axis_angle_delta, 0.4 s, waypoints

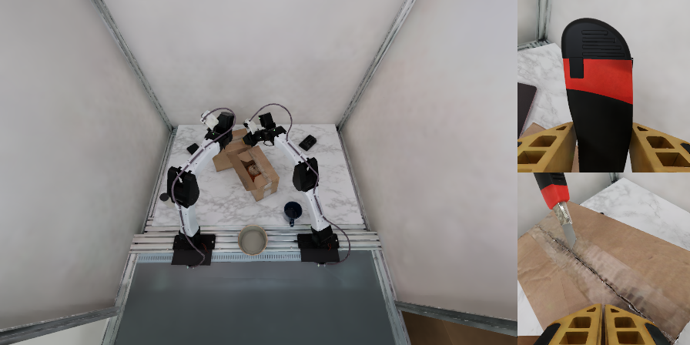R 506 70 178, 23 81 -54, 85 -44 -30, 1. L 537 214 266, 81 44 -39, 58 -69 43, 37. Camera -157 1 984, 49 -1 -87, -1 -100 1

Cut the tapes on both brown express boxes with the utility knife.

right position: -0.4 0.4 -1.7; rotation: -0.49 0.59 -0.64 1.2; gripper: 0.0
left position: 0.1 -0.3 -0.3; rotation: -0.49 -0.86 -0.15 1.9; gripper: 0.0
